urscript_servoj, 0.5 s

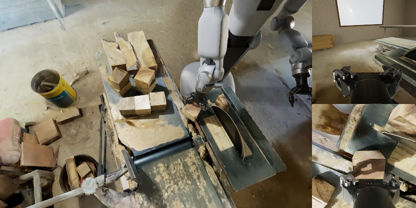R joints -125 -69 37 91 22 10 -25, 516 -337 43, 16 -8 -98, 67 74 5, 84. L joints 86 -77 -34 -117 -10 26 4, 539 227 113, 95 -12 -27, -13 -99 -3, 102. Camera 923 -545 918, -45 0 -89, 0 100 0
servoj([-2.1898, -1.2038, 0.6518, 1.5815, 0.3767, 0.1715, -0.4283]) # right
rq_move(46) # right
servoj([1.4942, -1.3504, -0.5915, -2.0447, -0.1829, 0.4607, 0.0612]) # left
rq_move(0) # left

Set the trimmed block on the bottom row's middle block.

servoj([-2.1258, -1.1945, 0.6560, 1.6103, 0.3806, 0.1857, -0.4626]) # right
rq_move(88) # right
